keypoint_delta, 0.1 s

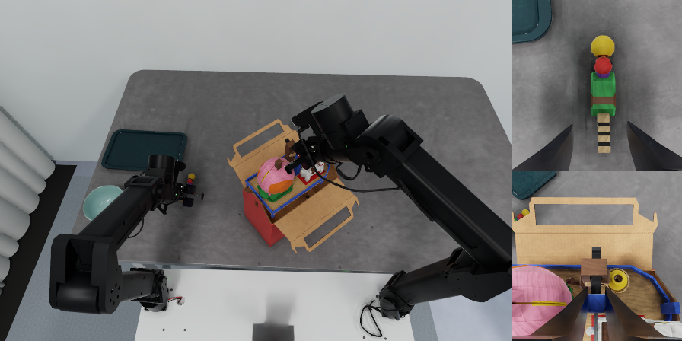R 97 573 413, -38 76 53, 81 0 59, 12. L -229 822 429, 8 90 44, 99 0 -17, 40. Camera 872, -1 85 53, 100 1 0

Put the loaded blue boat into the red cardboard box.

R500468499506499505487500491 L508469481506493511497493512
